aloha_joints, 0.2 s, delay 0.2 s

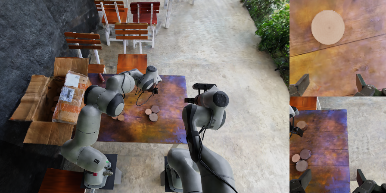R joints -6 -63 -6 -163 -1 126 -9, 350 -345 385, 46 -1 -89, 0 -100 1, 88. L joints -22 39 -11 -97 12 135 -27, 585 -60 67, 3 1 -100, -21 -98 -2, 88. Camera -149 -35 1277, 50 1 -86, 4 -100 1
[-0.379, 0.675, -0.197, -1.687, 0.207, 2.350, -0.469, 1.00, -0.102, -1.098, -0.102, -2.838, -0.025, 2.200, -0.161, 1.00]

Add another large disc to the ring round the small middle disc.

[-0.349, 0.824, -0.211, -1.445, 0.198, 2.231, -0.314, 1.00, -0.102, -1.098, -0.102, -2.838, -0.025, 2.200, -0.161, 1.00]
